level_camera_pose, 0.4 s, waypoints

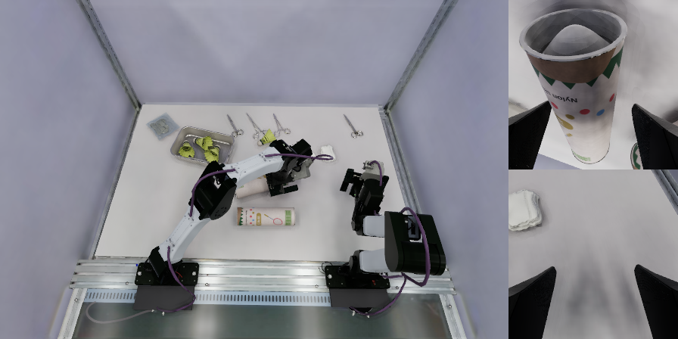R 384 893 497, 25 29 92, 97 -4 -25, 84. L 46 916 497, -5 97 23, 25 23 -94, 84. Camera 963, -1 86 52, 100 1 0
R596723374525529592597496475084 L512729374495597523525523406084

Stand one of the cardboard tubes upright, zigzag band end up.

L512732378500596528528527408084
